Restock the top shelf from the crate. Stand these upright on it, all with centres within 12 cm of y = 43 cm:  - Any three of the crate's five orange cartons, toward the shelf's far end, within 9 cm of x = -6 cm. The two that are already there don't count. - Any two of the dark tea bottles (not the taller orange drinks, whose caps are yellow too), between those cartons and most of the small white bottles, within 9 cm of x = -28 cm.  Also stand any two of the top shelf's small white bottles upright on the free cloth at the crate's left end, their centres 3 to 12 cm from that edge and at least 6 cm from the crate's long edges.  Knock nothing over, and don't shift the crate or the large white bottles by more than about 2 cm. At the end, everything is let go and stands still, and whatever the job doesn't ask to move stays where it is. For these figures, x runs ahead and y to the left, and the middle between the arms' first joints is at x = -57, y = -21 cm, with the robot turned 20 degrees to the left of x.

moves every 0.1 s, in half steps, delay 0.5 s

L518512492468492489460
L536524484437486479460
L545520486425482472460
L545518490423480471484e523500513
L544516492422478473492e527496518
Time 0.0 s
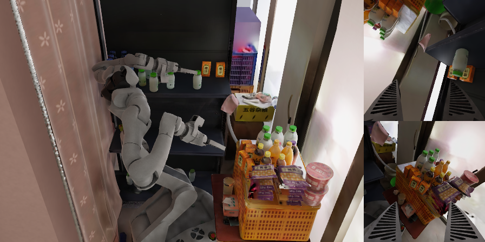C534 R545761573566567534566468432118e465724476 L517716701586536537452533581119e371708707

L542534487421480477500
L546522488424480474500
L544516492425480472500
L549516490425480472500
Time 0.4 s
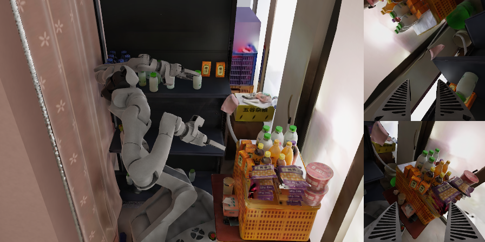C534 R545761573566567534566468432118e465724476 L525721697589537527454574549058e376711709

L555520487423478471500
L556520488423478471500
L555522487423480471500
L552536482424480474500
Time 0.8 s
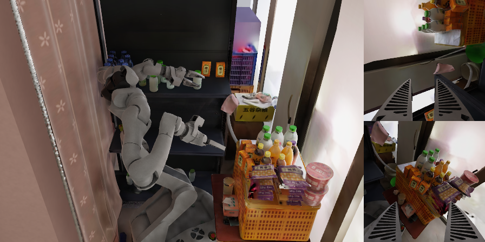C534 R545761573566567534566468432118e465724476 L534730693592535518465594495058e383719710

L550550473425482478500
L553576459439490495500
L555600449453498509500
L558606448464502514500
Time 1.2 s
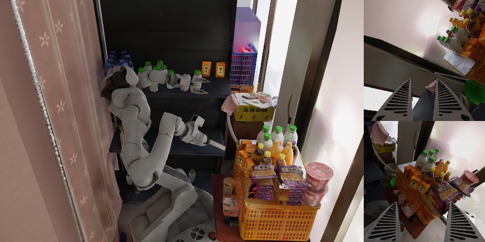C534 R545761573566567534566468432118e465724476 L544738688595527514486580442058e392740702

L556608447469502513500
L555610444471502512500
L556608441470502511500
L556608441470502511500
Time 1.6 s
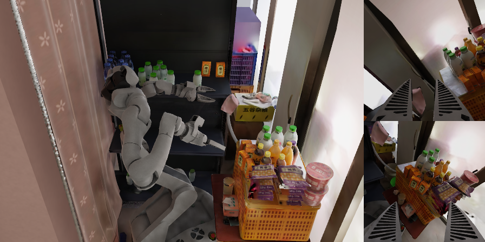C534 R545761573566567534566468432118e465724476 L554754679595528509494550413058e398760684

L557608439470502511500
L553596444472502510500
L548584450475502509500
L538564459483502506500
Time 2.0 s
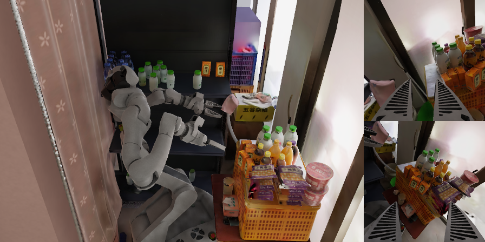C534 R545761573566567534566468432118e465724476 L566780667592540500488527404058e409766674

L531550467485502505500
L523534475488502502500
L518524481491500501500
L513516488493500501500
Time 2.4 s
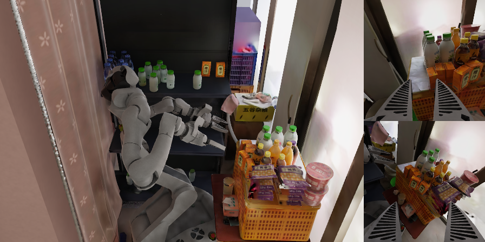C534 R545761573566567534566468432118e465724476 L574798657589546492486510401058e416769668

L510512491
L508504497
L505500498
L503496497
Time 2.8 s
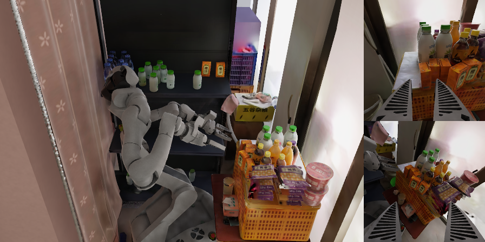C534 R545761573566567534566468432118e465724476 L579807652587547487485501401058e421770665

L503496499
L503496499
L503496499
L503496499
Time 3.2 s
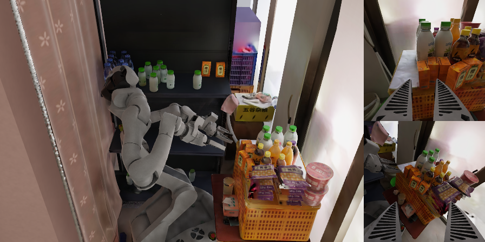C534 R545761573566567534566468432118e465724476 L580809651587548487485500401058e422770664

L503496499
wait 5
Le503492531
Le502484559
L498502506e506478571
L499502508e508474572
L499500508e510470571
L500500511e513466570
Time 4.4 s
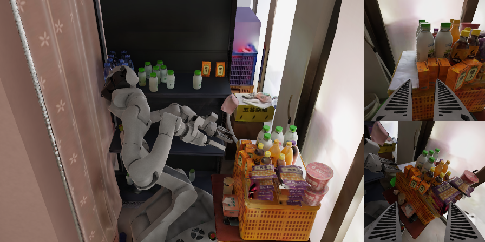C534 R545761573566567534566468432118e465724476 L580808650587547486485499401058e422769667

L500500511e516462567
L500500511e520460564
L502498512e522456563
L503498514e524454559
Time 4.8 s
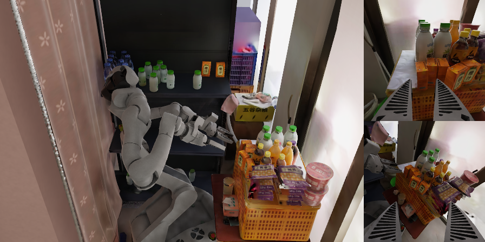C534 R545761573566567534566468432118e465724476 L580808650587547486485498401058e424764680

L503496514e527452556
L503496514e529448552
L505494515e533446548
L507492516e534444544
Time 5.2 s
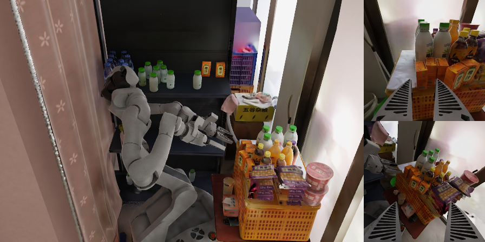C534 R545761573566567534566468432118e465724476 L580809649587547486485498401058e427757692

L509490516e537444541
L509488516e539442537
L510486517e541440532
L512482518e543440528
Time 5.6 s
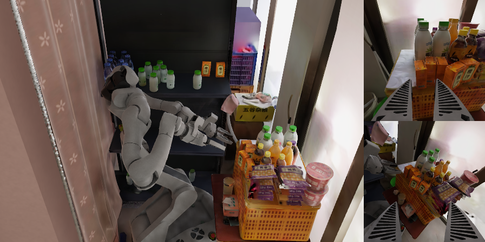C534 R545761573566567534566468432118e465724476 L579809649587548486484498401058e433747702

L514480519e547438523
L513480516e548438519
L517476516e550438514
L518476514e551438508
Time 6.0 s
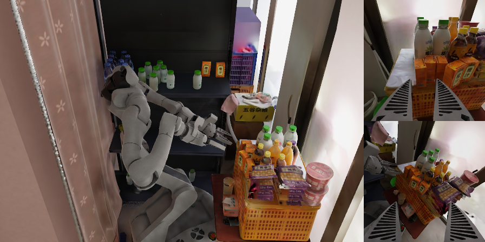C534 R545761573566567534566468432118e465724476 L578811649586548485484499401058e441737709

L519474512e552440504
L520474510e553440497
L519474506e555442492
L520474504e555442487
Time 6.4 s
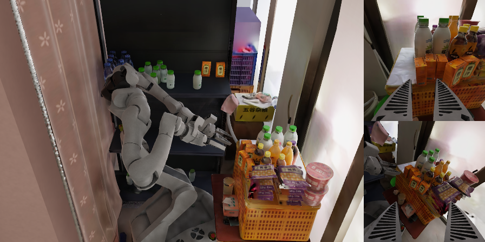C534 R545761573566567534566468432118e465724476 L578811649586549486484499401058e450726712

L519474501e555444481
L517476500e553446476
L515476500e552448471
L514478497e552452467
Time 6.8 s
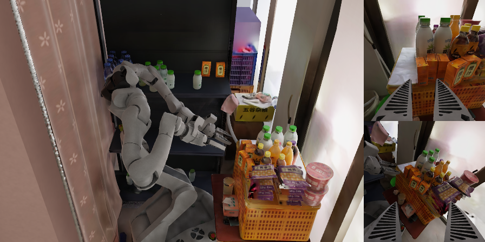C534 R545761573566567534566468432118e465724476 L578811651586549487485499401058e460716711

L515480495e551454460
L513484494e550458456
L511484494e538468464
L508486490
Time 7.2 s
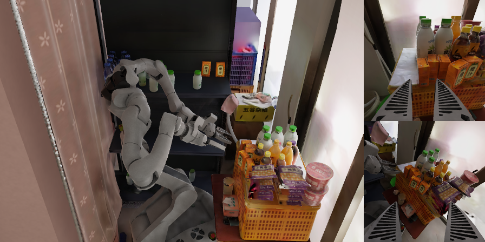C534 R545761573566567534566468432118e465724476 L578811652586549487485499401058e471706706

L503494493
hold
hold
hold
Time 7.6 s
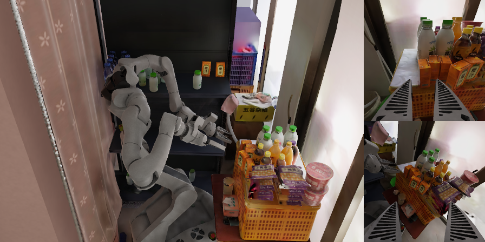C534 R545761573566567534566468432118e465724476 L579809652587548487486500401058e479700700

hold
hold
hold
L512510498499498502500
L523518496499494502500
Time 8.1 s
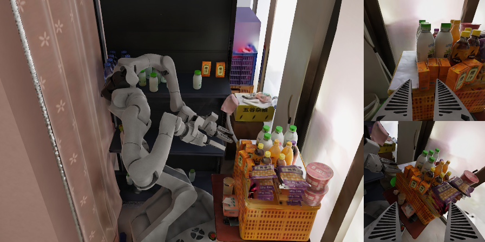C534 R545761573566567534566468432118e465724476 L580808651587547487485500401058e481699698

L532532489500490500500
L538544487500488500500
L540546486499492502500
L544544487
L537536489
L530530490
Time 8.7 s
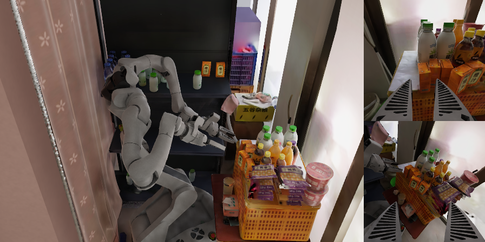C534 R545761573566567534566468432118e465724476 L585810651588547490489500401058e483701695

L522524494
L517520494
L507514494
L500508496
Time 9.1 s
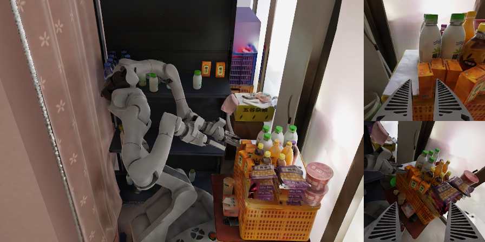C534 R545761573566567534566468432118e465724476 L594817650588547493493499400058e486708688

L497506497
L496504499
L496504499
L497504497
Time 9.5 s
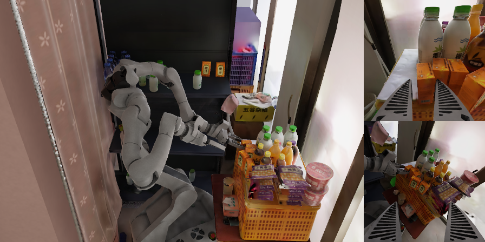C534 R545761573566567534566468432118e465724476 L599820649588547493493500400058e486711685

L497504497
L496504499
L496504499
L496504499
L498504499
L498504499
L499504497
L499504497
L498504499500498500460
L498502499500498500460
L498502499500500500461
L499502497499500502464
L499500497499500502464
L499502497500500500464
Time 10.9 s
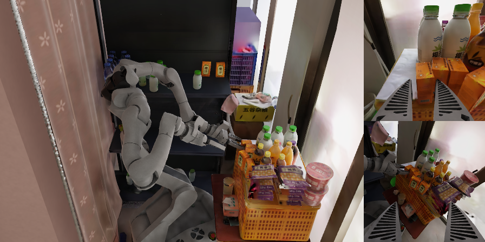C534 R545761573566567534566468432118e465724476 L598820649588547494493500400038e487712684

L497462503
L495424507
L495380513
L491360516
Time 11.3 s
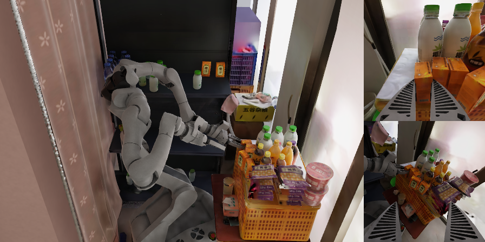C534 R545761573566567534566468432118e465724476 L598820649588547494493500400037e487710685

L484352519
L480352522
L476358538501494498490
L477360551501488498490
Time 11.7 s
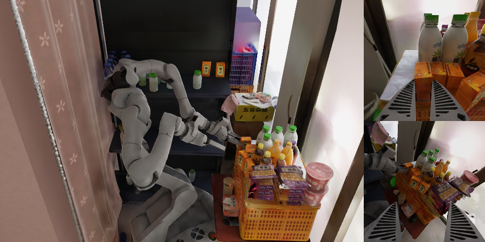C534 R545761573566567534566468432118e465724476 L596809650587548494494499400037e485701690

L476366564501482498490
L475370568501478498490
L474372571501478498490
L474370569501478496490
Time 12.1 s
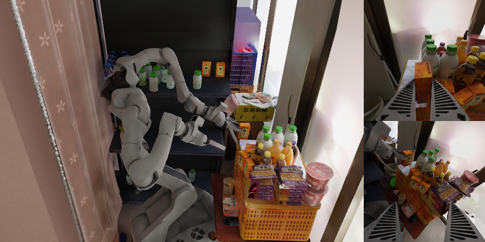C534 R545761573566567534566468432118e465724476 L591782654587548495494499400037e479680700

L475378583501476496490
L474390591501474496490e429430506
L473420610501470496490e441446502
L475440621501468496490
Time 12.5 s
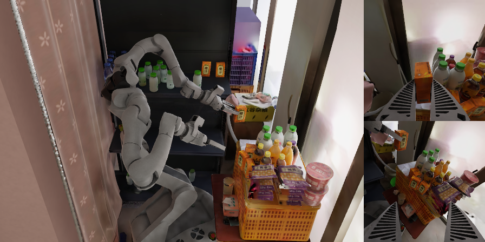C534 R545761573566567534566468432118e465724476 L584760667587549507509499400037e466662706

L475464632500466496490
L473480636499466497490
L474492638499464497490e496480490
L479492638501462498490e512472477
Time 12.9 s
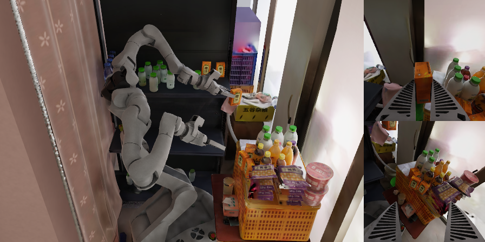C534 R545761573566567534566468432118e465724476 L578742685584549524528500404037e454652709

L492478633504464495490
L491484634503464497490
L488504637500460500490e539496477
L492506633500458500490e557496465
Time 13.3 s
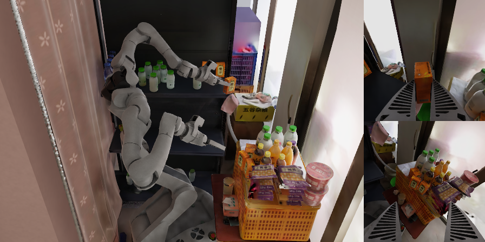C534 R545761573566567534566468432118e465724476 L572740713575550544550499414037e449649710

L501508606503468499490
L501522582503476499490
L500536548501488498490
L500544522e537510478
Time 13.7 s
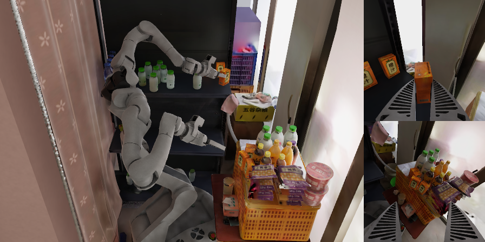C534 R545761573566567534566468432118e465724476 L569739740561549563572499431037e453647707

L502538505e535500471
L507516499
L510510497
L499518502
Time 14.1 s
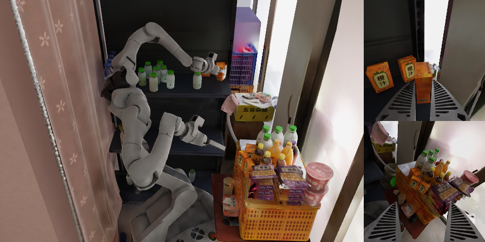C534 R545761573566567534566468432118e465724476 L568742757549548573583499445037e461649703

L502508501e515498484
Le510494485
L504496500
L502496501
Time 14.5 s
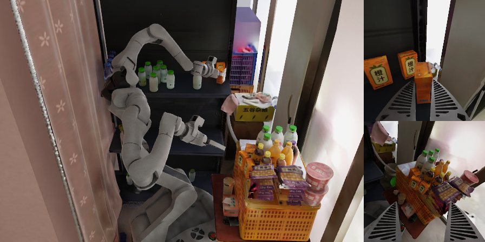C534 R545761573566567534566468432118e465724476 L568749758549548573583499444037e466650700

L502496501
hold
hold
hold
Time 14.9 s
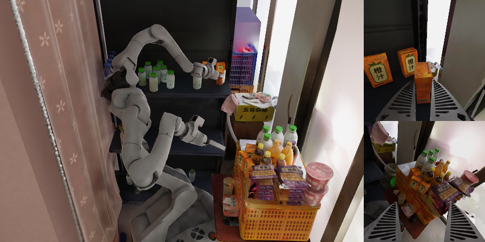C534 R545761573566567534566468432118e464725476 L568750758549548573583499444037e467651699

hold
R510516513505504498460 L502498501500500500523
R521534528510508496460 L502498501500500500523
R534548544516512493478e494508504 L483476474500500500522
R541556553520514493500e512498503 L464456445e482444469
R541570558522516494500 L467416442501504498500e462420461
R548568558521518491500 L484382448503508497500
R560556561522518487500 L512366481505516493500
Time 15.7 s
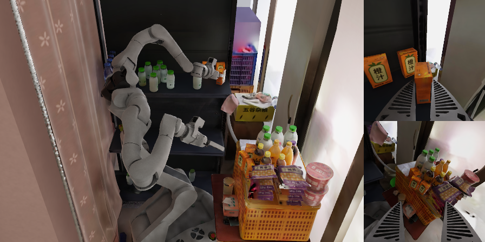C534 R548767576569564534563470428075e464726477 L568749757549547573583499444056e466647697

R572550563522518483500e496624569 L529368509507524492500
R580552575526520483500e452662599 L539364522508526490500
R577556587530520484500e437656619 L542362525506522490500
R564548576528518490500 L540360525506518490500
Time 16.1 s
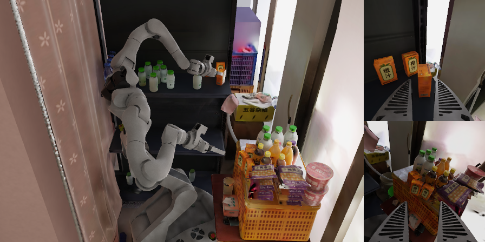C534 R552782586573559534555479419075e465731480 L563735748551547572582499442058e460639694

R551550555524518494500 L536362523508518490500
R539540544517514494500e455558585 L531362519511516489500e440500526
R532530534513510494500e452544576 L527364518513514488500e447510530
R516530524511508500500 L522374520509510489500
